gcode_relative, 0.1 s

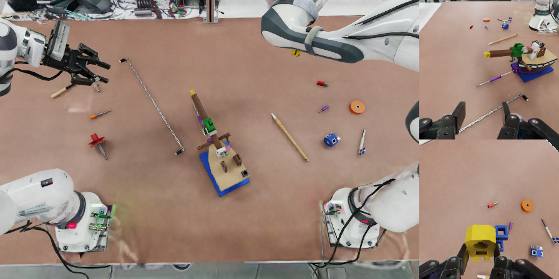R 529 -298 332, 8 -48 -87, -68 -66 30, 33. L 406 361 346, 1 -77 -63, -100 -1 1, 48. Camera -85 18 1042, 34 0 -94, -1 -100 -1

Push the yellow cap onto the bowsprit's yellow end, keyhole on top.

T1 G91 G1 X-2.3 Y10.7 Z-0.1 A-0.4 B-1.1 C1.7 S0.4
T2 G91 G1 X0.0 Y0.0 Z0.0 A0.0 B0.0 C0.0 S47.6
